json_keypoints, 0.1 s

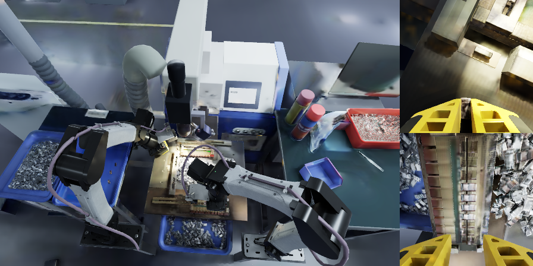R 130 -76 103, 0 -1 -100, 100 1 0, 27. L 362 149 58, 22 -46 -86, -90 -43 0, 7. Camera -85 -30 872, 55 3 -84, 7 -100 1
{"right": {"points": [130.5, -75.1, 222.6, 107.1, -76.2, 102.6, 153.8, -75.7, 102.6]}, "left": {"points": [335.2, 204.3, 160.5, 349.8, 142.8, 57.6, 374.0, 154.5, 57.5]}}

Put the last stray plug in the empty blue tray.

{"right": {"points": [130.5, -75.1, 222.6, 106.8, -76.2, 102.6, 154.1, -75.7, 102.6]}, "left": {"points": [324.5, 209.7, 186.8, 347.8, 148.5, 85.5, 368.8, 158.7, 86.9]}}
